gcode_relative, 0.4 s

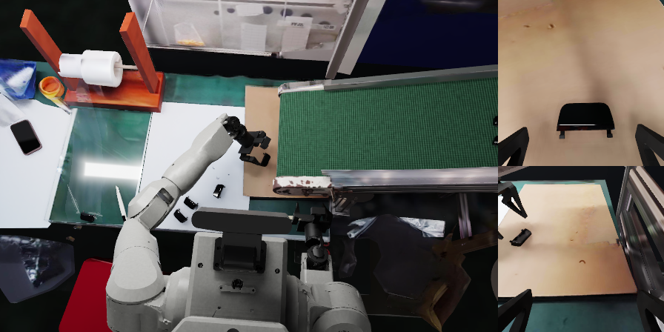R 355 -229 145, 92 4 -39, 3 -100 -4, 89. L 582 -44 50, -22 -63 -74, -94 33 0, 88. Camera 16 -10 1423, 35 1 -94, 8 -100 2

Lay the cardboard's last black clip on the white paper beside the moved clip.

T1 G91 G1 X0.0 Y0.0 Z0.0 A0.0 B0.0 C0.0 S88.9
T2 G91 G1 X-2.4 Y-8.8 Z-18.4 A0.0 B0.0 C0.9 S89.8
